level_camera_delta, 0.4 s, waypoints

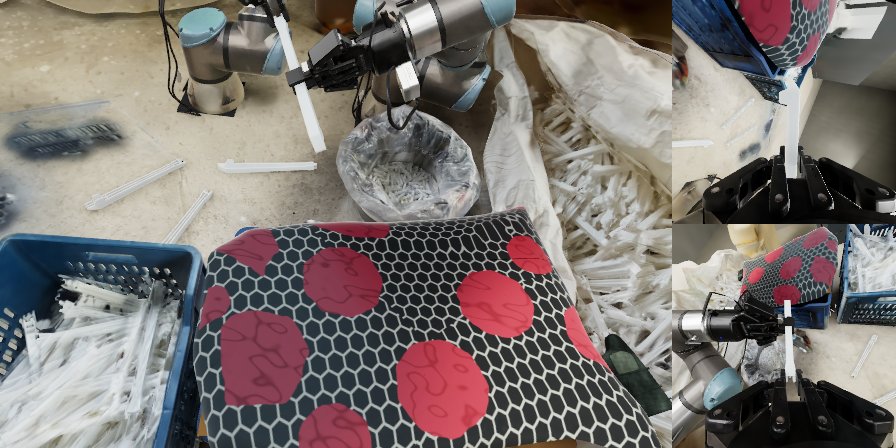R -69 404 652, 40 86 -30, -91 36 -19, 18. L -34 442 544, -91 36 -19, -26 -88 -39, 21. Camera 842, 5 84 54, 100 -6 0

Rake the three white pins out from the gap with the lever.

R500500500500500500482 L522491505500500500527
